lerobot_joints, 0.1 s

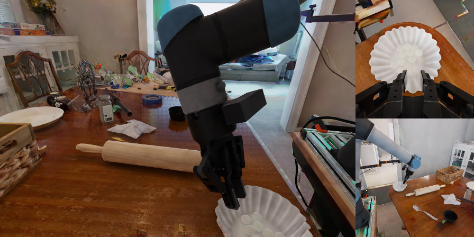R joints -169 -73 111 -105 -74 -147, 392 277 87, -41 19 -89, 43 90 0, 24. Camera 438 539 329, 20 -89 -40, -97 -23 3
{"j1.pos": -169.4, "j2.pos": -73.4, "j3.pos": 110.5, "j4.pos": -104.9, "j5.pos": -74.4, "j6.pos": -147.1, "grip.pos": 29}

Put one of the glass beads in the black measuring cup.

{"j1.pos": -166.8, "j2.pos": -73.0, "j3.pos": 115.2, "j4.pos": -109.9, "j5.pos": -74.4, "j6.pos": -147.1, "grip.pos": 28}
